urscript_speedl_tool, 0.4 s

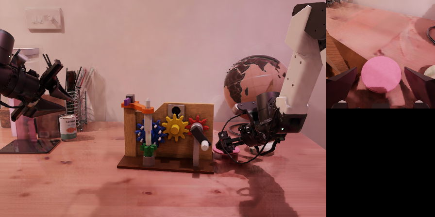R 196 303 817, -42 50 76, 87 0 48, 85. L -225 149 667, 59 47 66, -70 70 12, 30. Camera 350, 0 23 97, 100 0 0

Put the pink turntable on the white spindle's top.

speedl(in_tool([0.003, 0.001, -0.003, 0.00, 0.00, 0.00]), a=5) # right
rq_move(7) # right
speedl(in_tool([0.028, 0.026, -0.104, -0.52, -0.17, 0.46]), a=5) # left
rq_move(169) # left
